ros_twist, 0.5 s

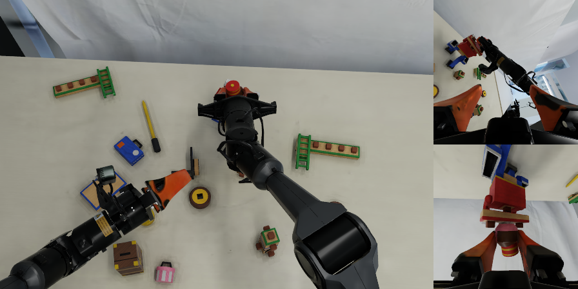R 525 -59 185, 87 5 -50, -6 100 -1, 42. L 279 43 262, 62 -78 -1, -26 -22 94, 99. Camera -17 -42 989, 46 2 -89, 4 -100 0

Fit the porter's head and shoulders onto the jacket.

right_twist: {linear: {x: -0.001, y: -0.001, z: -0.003}, angular: {x: 0.00, y: 0.00, z: 0.00}}
right_gripper: {position: 0.000}
left_twist: {linear: {x: 0.000, y: 0.000, z: 0.000}, angular: {x: 0.00, y: 0.00, z: 0.00}}
left_gripper: {position: 0.100}
